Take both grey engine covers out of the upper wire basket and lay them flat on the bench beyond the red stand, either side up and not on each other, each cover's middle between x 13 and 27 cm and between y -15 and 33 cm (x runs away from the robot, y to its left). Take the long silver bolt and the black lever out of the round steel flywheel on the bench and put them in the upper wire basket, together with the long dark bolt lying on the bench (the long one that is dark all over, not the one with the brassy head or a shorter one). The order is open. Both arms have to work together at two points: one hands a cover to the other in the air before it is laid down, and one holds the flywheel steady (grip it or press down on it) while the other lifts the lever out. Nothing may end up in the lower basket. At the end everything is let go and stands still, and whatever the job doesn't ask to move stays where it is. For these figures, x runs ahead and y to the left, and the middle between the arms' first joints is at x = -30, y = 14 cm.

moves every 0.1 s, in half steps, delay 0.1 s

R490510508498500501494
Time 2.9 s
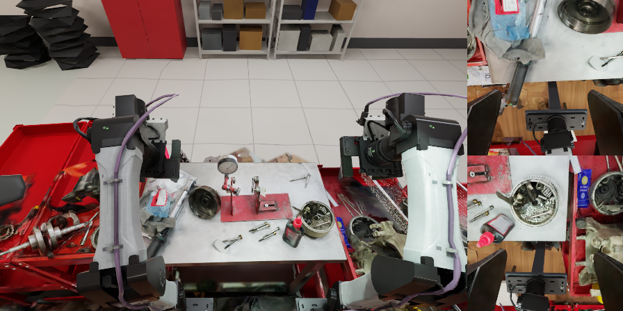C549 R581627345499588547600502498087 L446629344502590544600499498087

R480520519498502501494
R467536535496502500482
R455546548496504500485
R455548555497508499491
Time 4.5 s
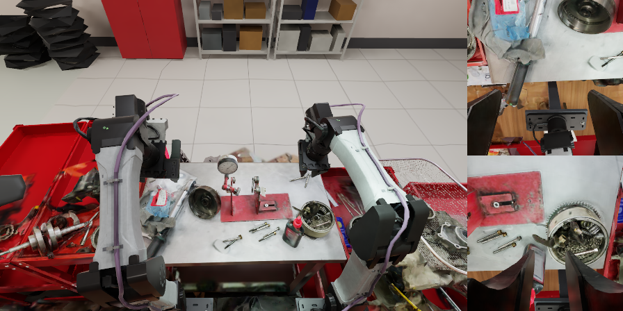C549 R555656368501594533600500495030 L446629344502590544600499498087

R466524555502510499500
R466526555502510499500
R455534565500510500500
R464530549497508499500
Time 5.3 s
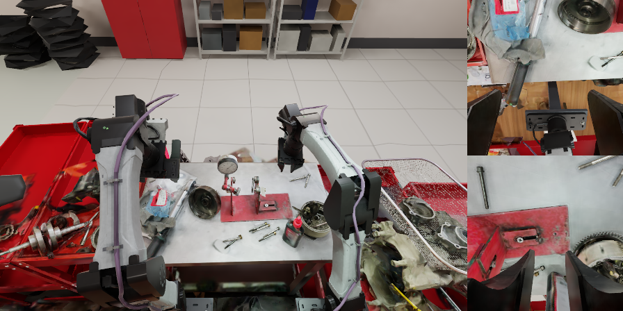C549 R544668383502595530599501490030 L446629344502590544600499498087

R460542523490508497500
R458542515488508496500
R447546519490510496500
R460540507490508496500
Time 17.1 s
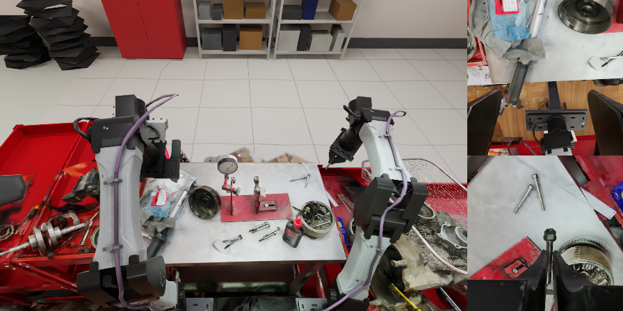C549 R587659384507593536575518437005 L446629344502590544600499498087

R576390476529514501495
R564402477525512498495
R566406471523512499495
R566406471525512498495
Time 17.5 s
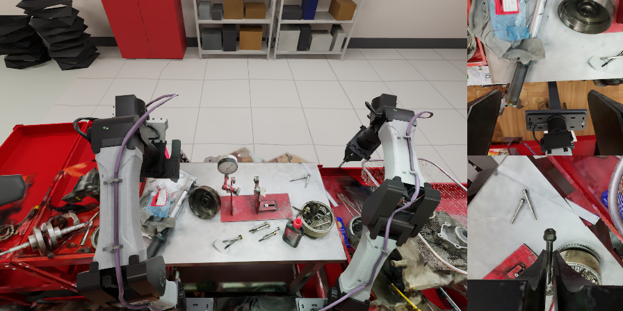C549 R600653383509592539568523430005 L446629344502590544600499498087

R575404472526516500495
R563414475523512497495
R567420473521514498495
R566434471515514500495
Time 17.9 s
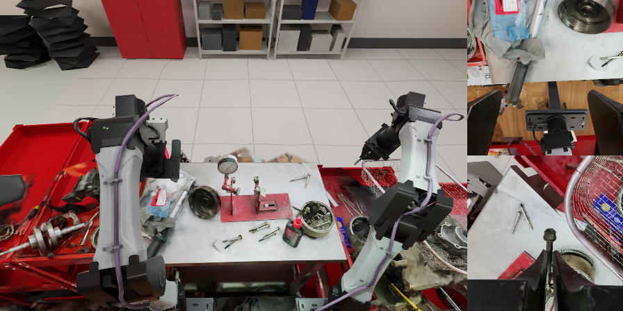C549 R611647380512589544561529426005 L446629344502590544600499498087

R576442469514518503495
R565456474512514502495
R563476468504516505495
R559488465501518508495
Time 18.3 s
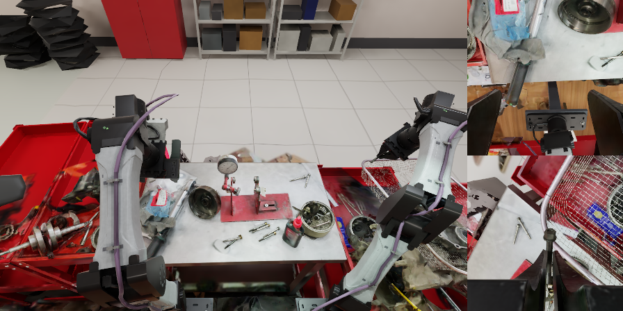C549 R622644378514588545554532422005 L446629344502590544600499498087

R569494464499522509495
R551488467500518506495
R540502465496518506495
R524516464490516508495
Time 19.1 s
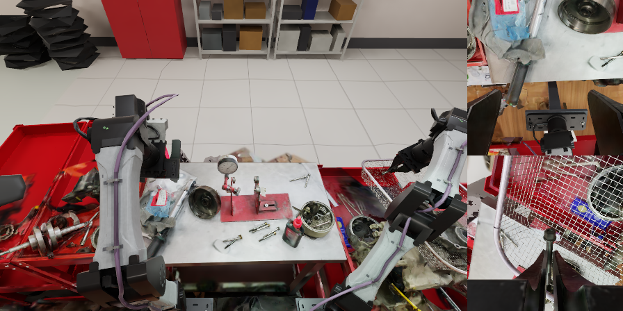C549 R633657371509595532538526411005 L446629344502590544600499498087

R526544479495514498495
R527530491501510493495
R525518497506508489495
R529498501511508485495
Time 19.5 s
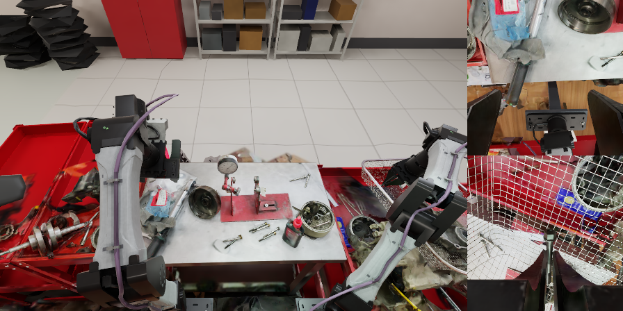C549 R633672367502598521533519408005 L446629344502590544600499498087

R529484501513508484495
R526474500513506484495
R525480497510506487495
R522484496508506488495
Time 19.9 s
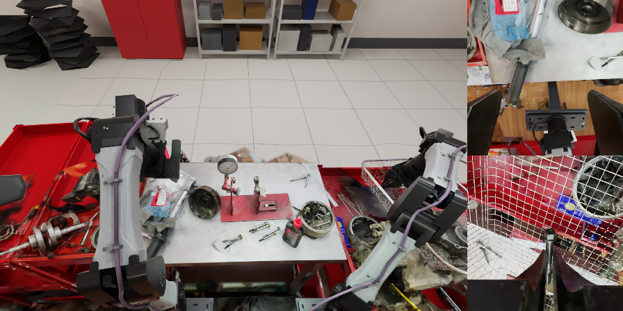C549 R634674368504597523532521408005 L446629344502590544600499498087

R521490494506506489495
R520496490506506489495
R519498488504504490495
R519498488503504490495
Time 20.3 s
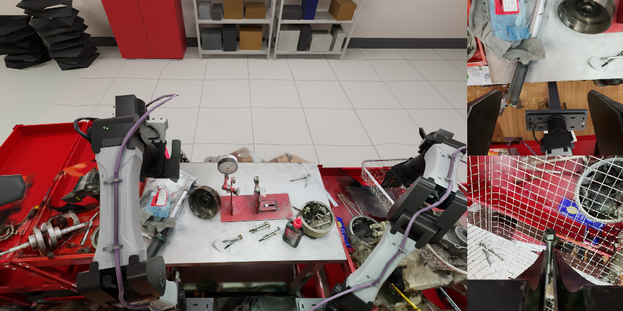C549 R634674368506596526533522408005 L446629344502590544600499498087

R519498488501504493495
R516498487501504493495
R516498487500504494495
R516498485500504494495
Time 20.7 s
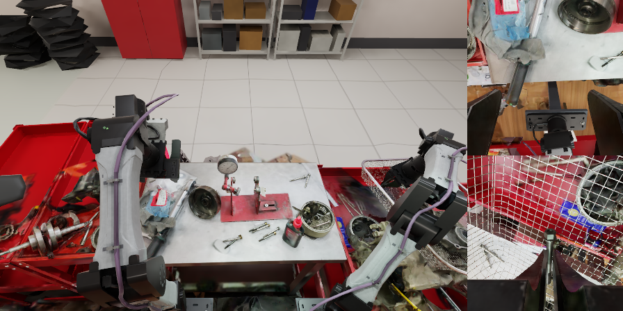C549 R635674369506596527533523408005 L446629344502590544600499498087

R516498485500504494495
R516498485500504494495
R516498485500504494495
R515498483500504494495
R515498483498504494495
R515498483498504494495
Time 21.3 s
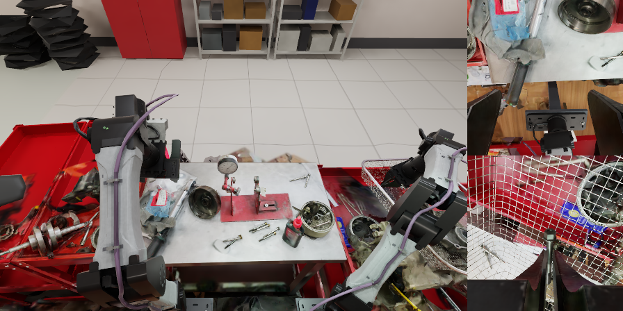C549 R635674369507596527533524409005 L446629344502590544600499498087

R515498483498506494495
R515498483498506494495
R515498483498504494521
R515498483498504494521
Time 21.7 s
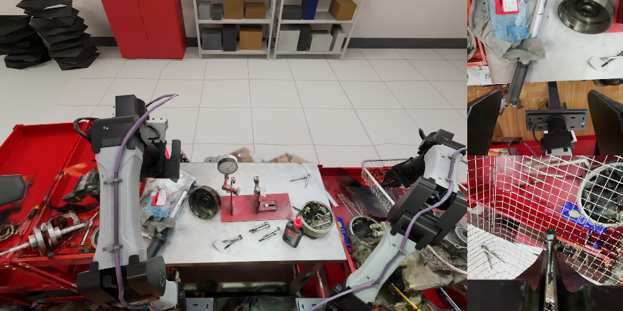C549 R635674369507596528532524409008 L446629344502590544600499498087

R515498483496504495517
R514502475491504495500
R514486475491504495500
R516470474491504495500
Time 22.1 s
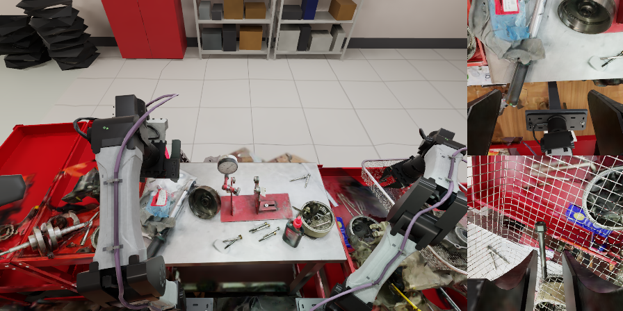C549 R635673370507595530532527409024 L446629344502590544600499498087

R516430470491506493500
R513392469493506494500
R515370436489516489500
R512374396482526488500
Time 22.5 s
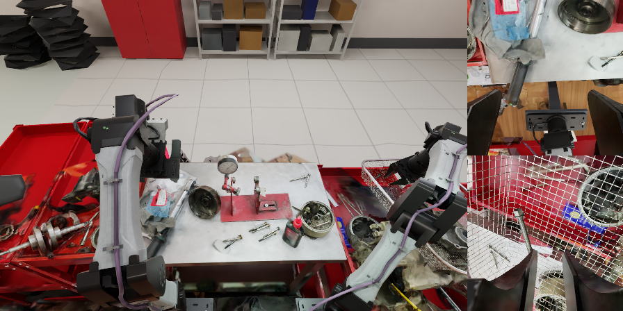C549 R638666370511595528531524408025 L446629344502590544600499498087

R510410369475532491500
R511424366476532488500
R513416376483530483500
R503420406491522482500
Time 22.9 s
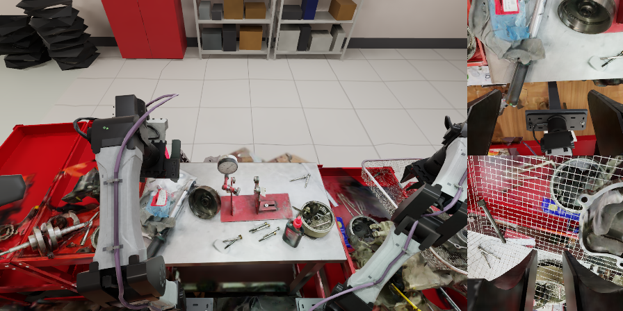C549 R642658356516598515520511403025 L446629344502590544600499498087

R508432408491522484500
R514446402490522485500
R523452390488524486500
R518452411492520486500
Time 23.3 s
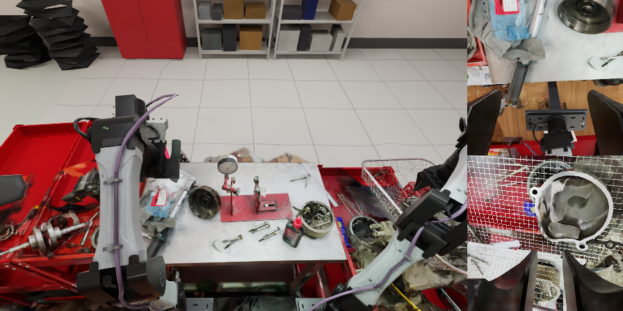C549 R645655345521598507511504401025 L446629344502590544600499498087

R519446413493518483500
R518446411493518481500
R524446398490522480500
R520446416492518480500
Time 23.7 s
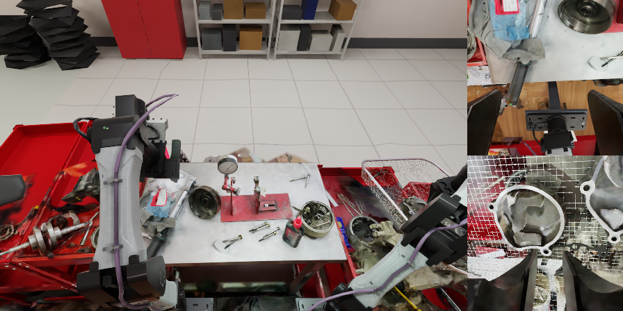C549 R649654334524597498502498400025 L446629344502590544600499498087

R525446417491518478500
R526448414490518476500
R529448406488520477500
R526446420493518477500
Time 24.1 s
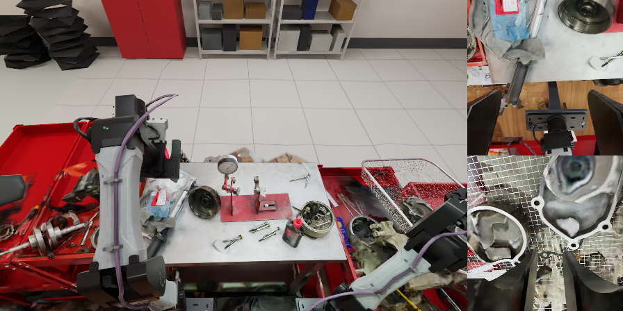C549 R654654321527596488491490401025 L446629344502590544600499498087

R524456430492514480500
R518466443491510484500
R518472448492508486500
R519472449495508487500
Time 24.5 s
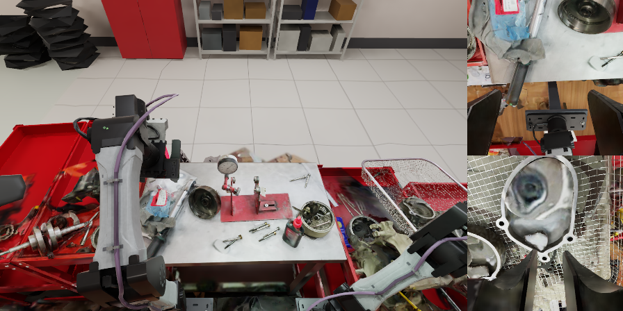C549 R657654314527595482485486402025 L446629344502590544600499498087

R517476457495506487500
R513480467496504489500
R510482477496502491500
R507484480497500493500
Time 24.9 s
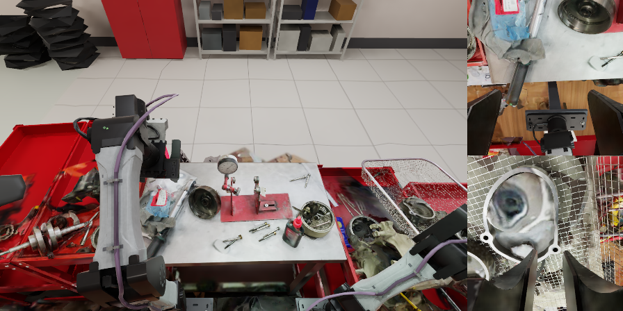C549 R659655310527594479482483403025 L446629344502590544600499498087

R509488479496500495500
R509494479
R508496482495500498500
R507494484
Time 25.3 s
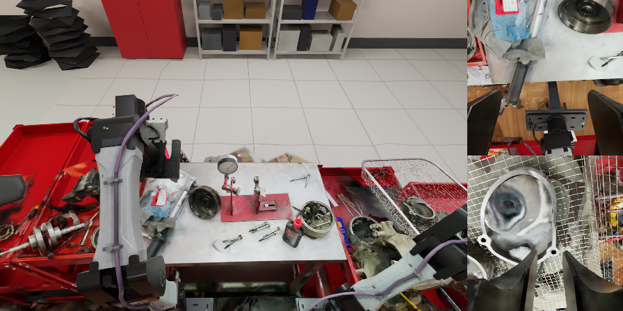C549 R659656309526594478482483403025 L446629344502590544600499498087

R507488484
R507482484497500493500
R507478486499500492500
R509478486499500492500
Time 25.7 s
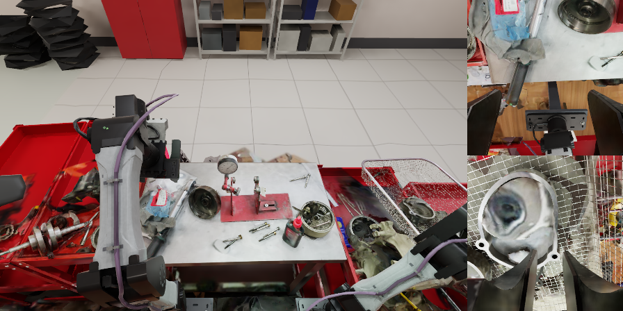C549 R659658309525594478483482403025 L446629344502590544600499498087

R507478484499500492500
R509478486499500492500
R509478486499502492500
R507478486499502492500
R509478486499502492500
R509478486498502490500
R509478486498502490500
R509478486499502492500
R509488486499502492500
R511496485499502492500
R512506482499502492500
R512506482501502491500
R513500484500502489500
R514490486501500487500
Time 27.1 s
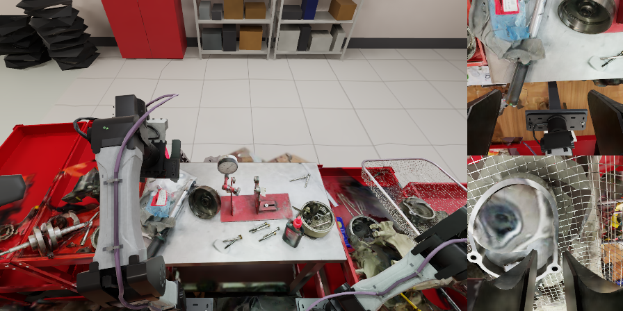C549 R660663308522595476482480404025 L446629344502590544600499498087

R514484488503500486500
R514482486503500486500
R514480486503502486500
R511480485501502487500
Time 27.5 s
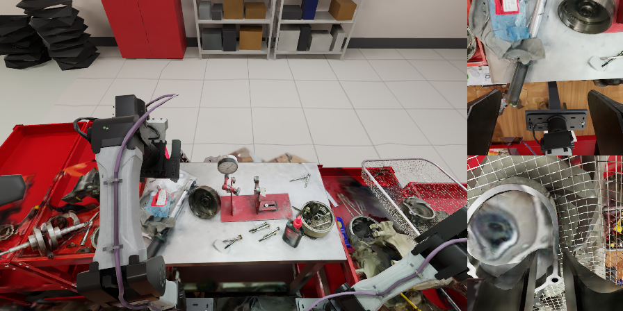C549 R660666308522595476483480404025 L446629344502590544600499498087

R511478485501502487500
R511478485502502488500
R511478485500502489500
R511478485500502489500
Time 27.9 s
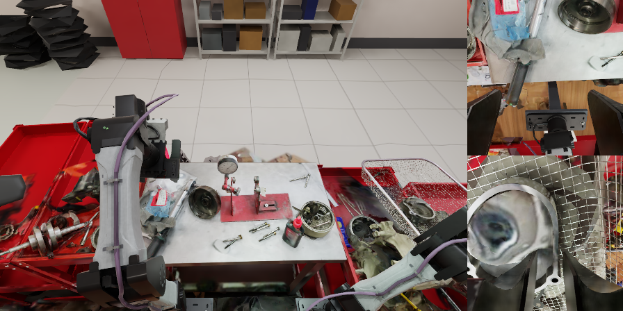C549 R660666308523594477482480404025 L446629344502590544600499498087

R511478485500502489500
R509478486500502489500
R511478485500502489500
R511478485500502489500
R511478485500502489500
R509478486500502489500
R509478486500502489500
R509478484500502489500
R507478484501502491500
R505478485501502491500
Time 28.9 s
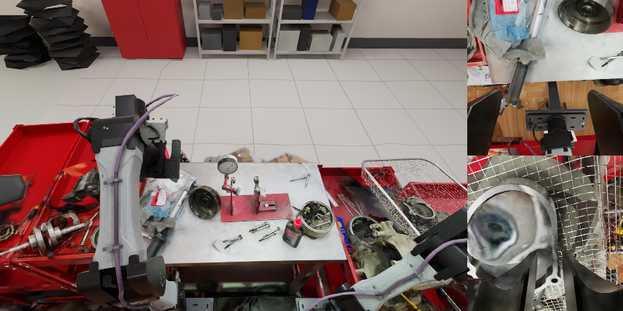C549 R661666308524594477482481403025 L446629344502590544600499498087

R506478483499502492500
R504478479499500492500
R504478479499500492500
R503480481499500492500
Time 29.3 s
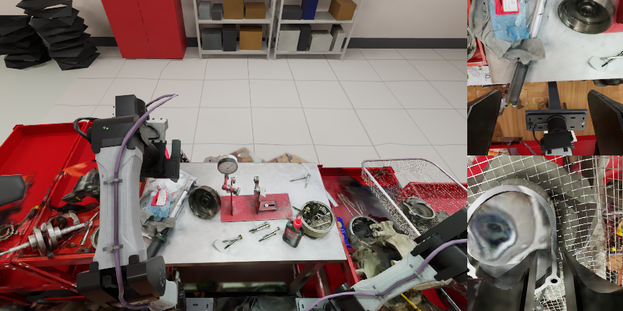C549 R661666308525594477482481403025 L446629344502590544600499498087

R501480482500502494500
R501478482498502494500
R501478482498502494500
R501480482498502494500
R501480487500502494474
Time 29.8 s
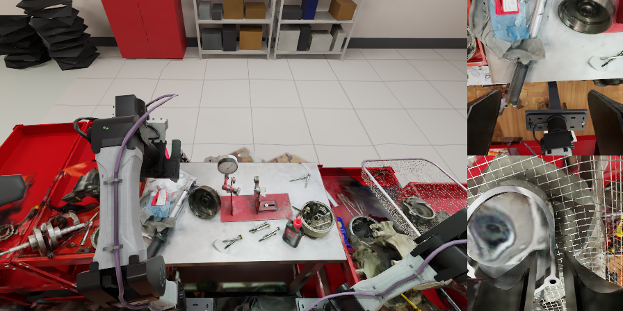C549 R661666308525594477482482403025 L446629344502590544600499498087

R500480489500502494474
R500480489498500494488
R497482488498500494489
R497482488498500494489
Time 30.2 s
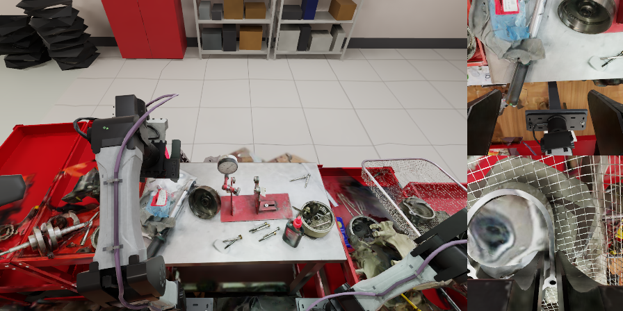C549 R662666308526594478481483403012 L446629344502590544600499498087

R497482488
R495482487
R495482487
R495482487
R495482487
R495482487
R495482487
R495482487
R496482489
R497482488
R497482488
R497482488
R497466488498500494490
R497448488499500492490
R496406491502500484490
R494366491504500479490
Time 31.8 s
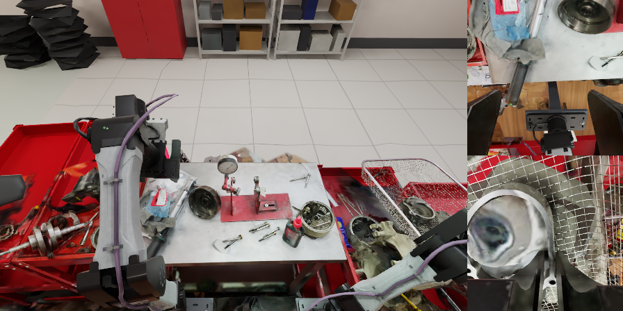C549 R663664308528594479481483403010 L446629344502590544600499498087

R466350512514496475492
R436350534521490477492
R401368553527484481493
R418396548524488484493
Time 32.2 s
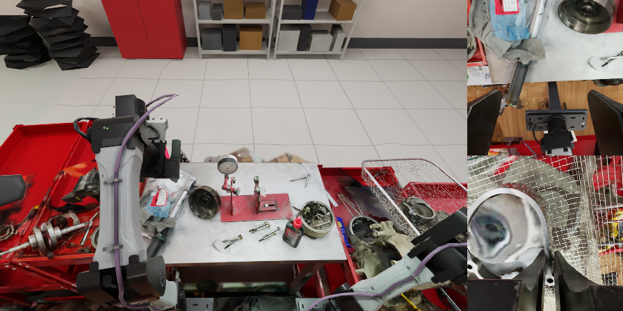C549 R659647312538591485484491402008 L446629344502590544600499498087

R415400558530488484493
R422416553530490488493
R419422556530490488493
R416420559532488487493
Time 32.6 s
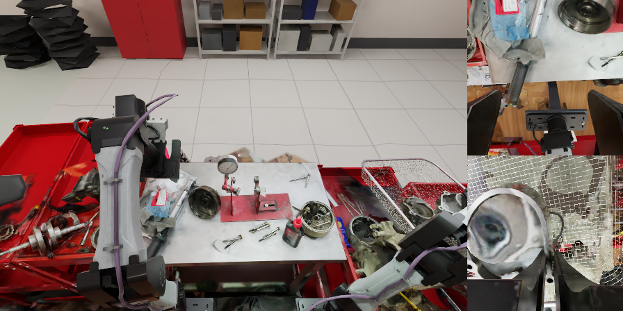C549 R650638319543590495490499400008 L446629344502590544600499498087

R433430542528492489493
R434438539525494492493
R429446544523494493493
R418446554523490493493
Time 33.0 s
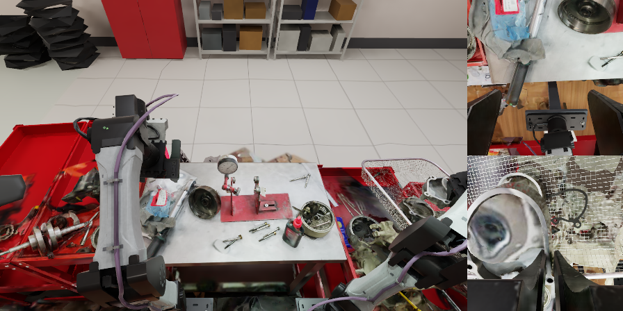C549 R641633327546589505497508400008 L446629344502590544600499498087

R433448542523494493493
R432452534521496494493
R431460536519498494493
R421464545517496495493
